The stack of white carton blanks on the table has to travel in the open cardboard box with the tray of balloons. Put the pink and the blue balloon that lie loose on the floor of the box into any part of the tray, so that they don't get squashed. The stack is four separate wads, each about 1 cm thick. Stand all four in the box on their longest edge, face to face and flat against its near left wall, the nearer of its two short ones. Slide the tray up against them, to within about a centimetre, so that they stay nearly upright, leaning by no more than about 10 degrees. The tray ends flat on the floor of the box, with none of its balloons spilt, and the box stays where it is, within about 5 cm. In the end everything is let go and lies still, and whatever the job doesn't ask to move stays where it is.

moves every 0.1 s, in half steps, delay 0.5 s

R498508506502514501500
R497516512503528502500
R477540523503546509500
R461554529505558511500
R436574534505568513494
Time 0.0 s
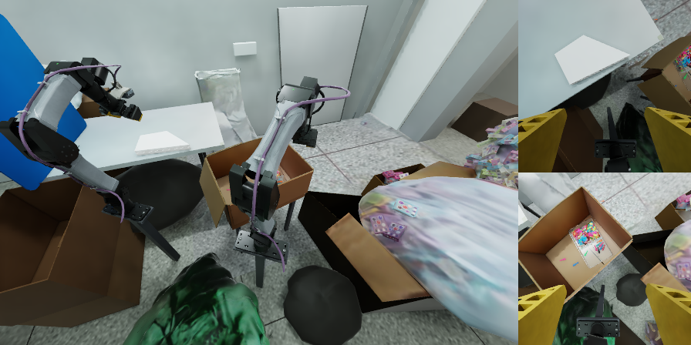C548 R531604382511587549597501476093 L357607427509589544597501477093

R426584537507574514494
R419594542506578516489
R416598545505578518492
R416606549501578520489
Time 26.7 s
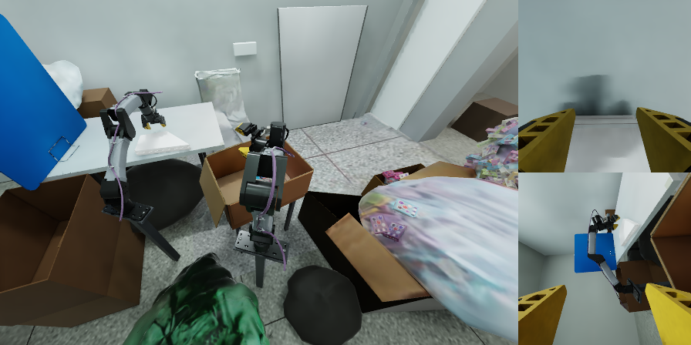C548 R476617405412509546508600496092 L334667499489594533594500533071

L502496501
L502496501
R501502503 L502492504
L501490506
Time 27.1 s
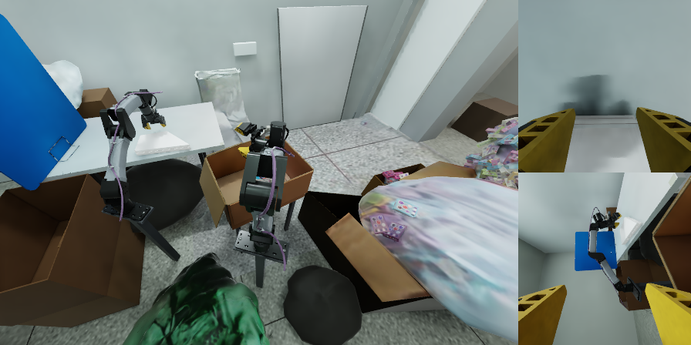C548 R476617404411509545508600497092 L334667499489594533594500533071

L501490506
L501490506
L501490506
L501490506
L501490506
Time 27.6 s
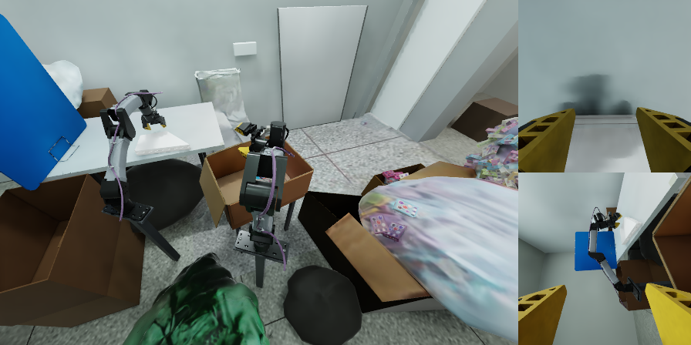C548 R476617404411509545508600497092 L334667499489594532594500533071

L501490506
L499490504
L501502506
L501514506
L502540504497500498500
L501566496491500496500
L504584483482500495500
L508604474474502492500
L513606460468500490500
L516600448462500489500
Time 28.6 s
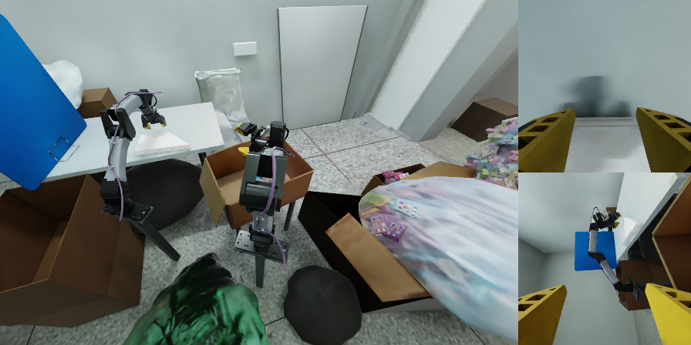C548 R476617404411509545508600497092 L334667500488593534594499534071

L520576434460500487500
L524556429461498486500
L524550422461494483500
L524544422461492483500
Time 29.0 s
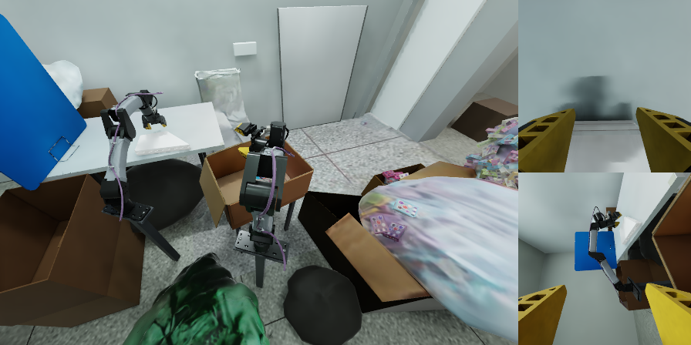C548 R476617404411509545508600496092 L334669501488593534594500534071

L523540424465490484500
L524538422468488483500
L524538415470488484500
L524538415474488485500
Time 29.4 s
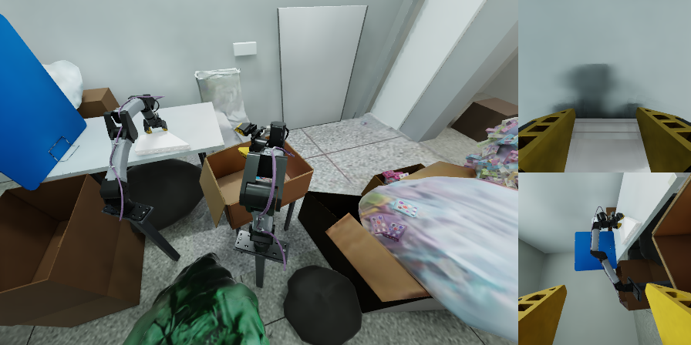C548 R476617404411509545508600496092 L334675496490597524594501535071

L524536415476488486500
L524536415476490489500
L523538416476492489500
L521536420473494489500
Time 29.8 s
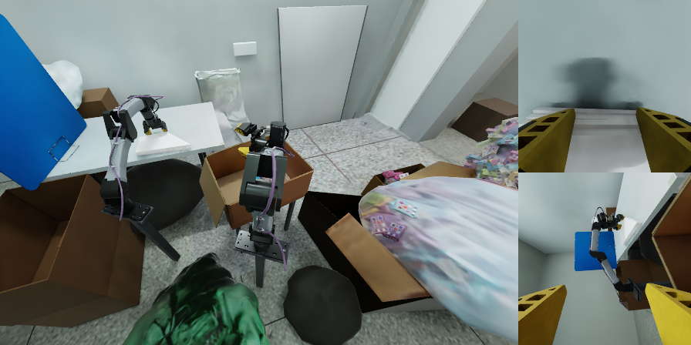C548 R476617404411509545508600496092 L335675492491598519592500539071

L519536433475498490500
L518536445477500492500
L517536446477500492500
L514536447475500490500
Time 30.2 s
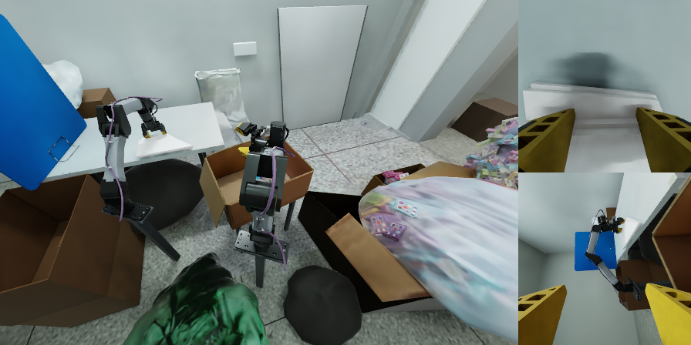C548 R476617404411509545508600496092 L337675484493598516590499544071

L514536447475500490500
L516536448475500490500
L516534448475500490500
L515534450477500492500
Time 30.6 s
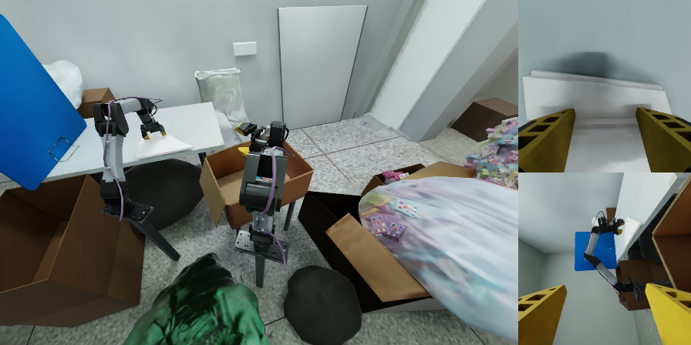C548 R476617404411509545508600496092 L337675482493599515589499545071

L514534454477500492500
L513534456478500493500
L512534457478500493500
L511532459478500493500
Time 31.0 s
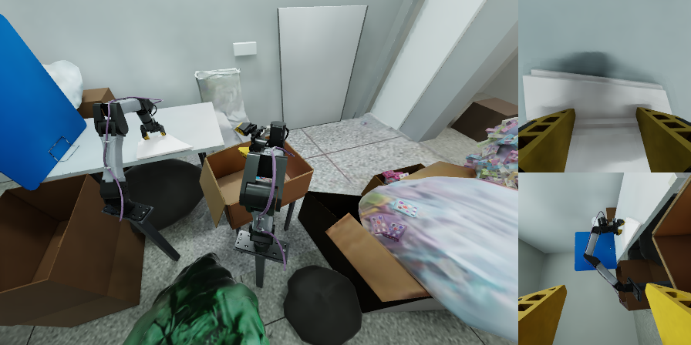C548 R476617404411509545508600496092 L337675481493599515589499546071

L511532459478500493500
L511532459478500493500
L513532460480500494500
L514532459480500494500
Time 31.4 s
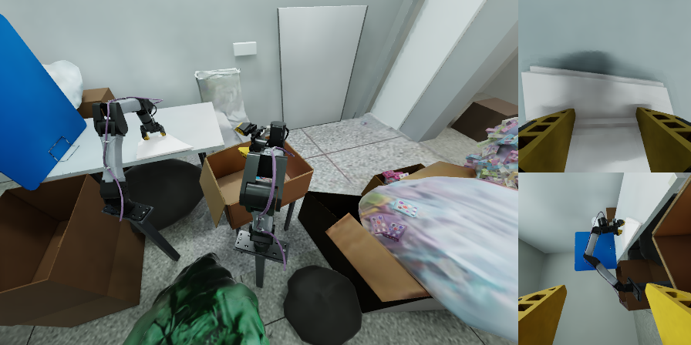C548 R476617404411509545508600496092 L337675480494599515589499546071

L516532455480498494500
L515532452481498492500
L519532447482496495500
L520532446482496495500
L521532447482498495500
L522532450482498495500
L521532454481500497500
L520532456481500497500
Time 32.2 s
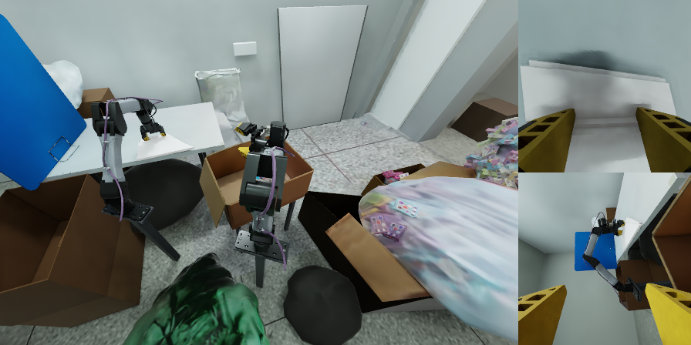C548 R476617404411509545508600496092 L338675479494599514588498547071

L517532461481500497500
L519532462481502497500
L517532464481502497500
L517532464481502497500
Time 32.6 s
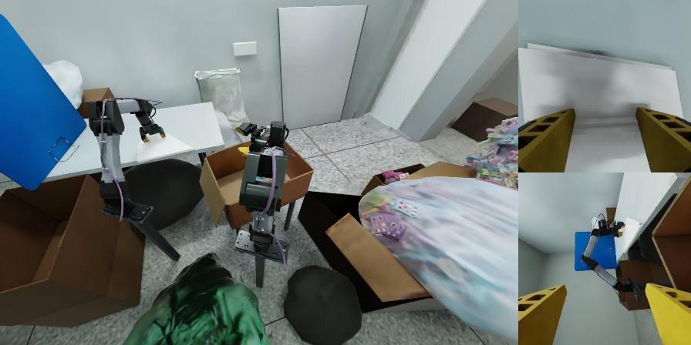C548 R476617404411509545508600496092 L339675475495599514588498548071

L517532464481502497500
L517532464481502497500
L517532464481502497500
L517532464481502497500
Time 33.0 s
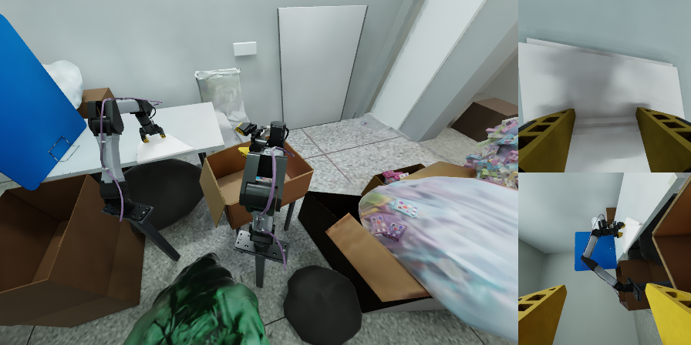C548 R476617404411509545508600496092 L339675474495599514587497548071

L509520487491500499500
L499508509503500499500
L500502510
L500496510504500501500
L500472517512500501500
L499446526519500501500
L499412530529500503500
L500376536538500504500
L508362517543500508500
L517364500544500510500
L538398455534502514500
L552424434530502516500
L556444410525502517500
L552450405524500518500
L548448407527498521500
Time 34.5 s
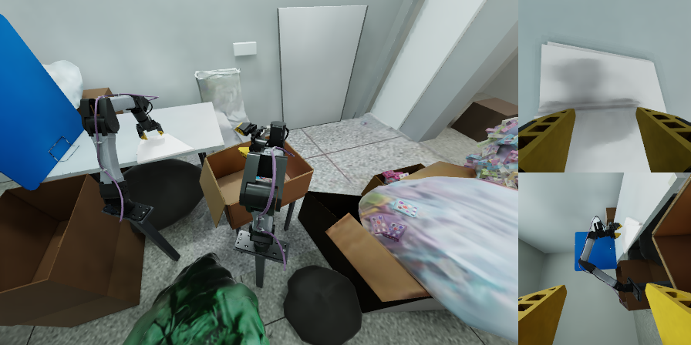C548 R476617404411509545508600496092 L340665472496598520587494548071

L550450408527498521500
L550458423529498517500
L549468434532498514500
L537496467531498511500
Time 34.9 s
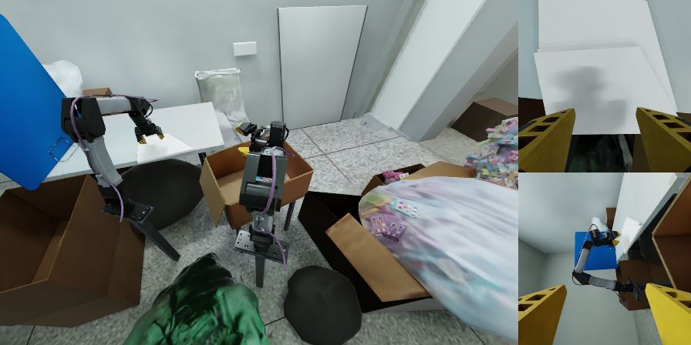C548 R476617404411509545508600496092 L352659450495598520590495544071

L528518497532498507500
L511542537531498504500
L505554564535498502500
L500550575534498504500
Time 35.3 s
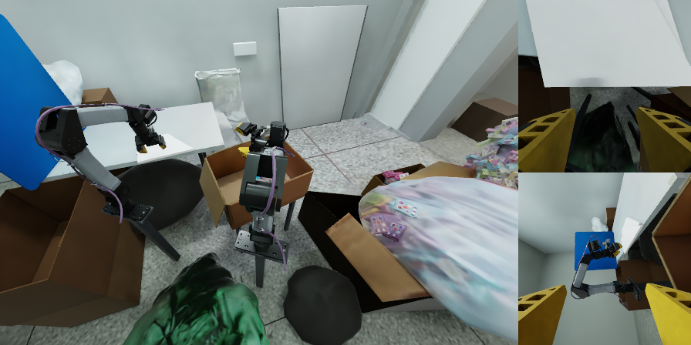C548 R476617404411509545508600496092 L364656428492597523592499539071

L496548577528498505500
L492530569525498505500
L488516560523498506500
L491496557523498506500
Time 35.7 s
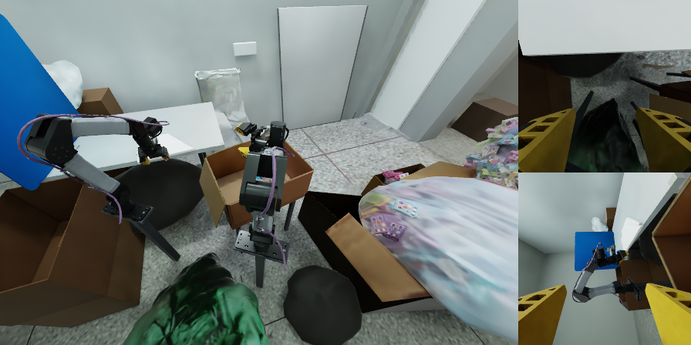C548 R476617404411509545508600496092 L368665417490597523593501537071

L495488554523500506500
L496484553522502507500
L494482552522500507500
L494482549522500507500
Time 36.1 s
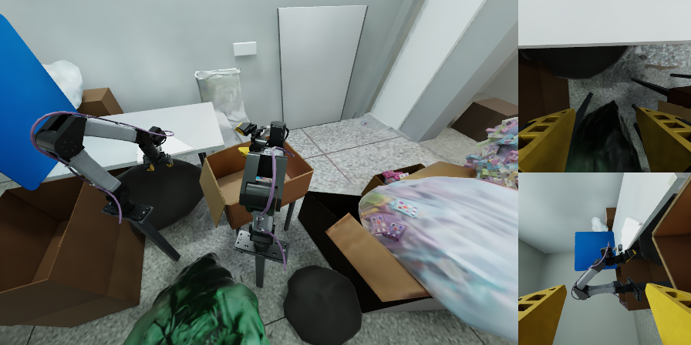C548 R476617404411509545508600496092 L368677418490597522593501537071

L494482549522500507500
L494484544518502505500
L497486537514500505500
L498488528511500502500
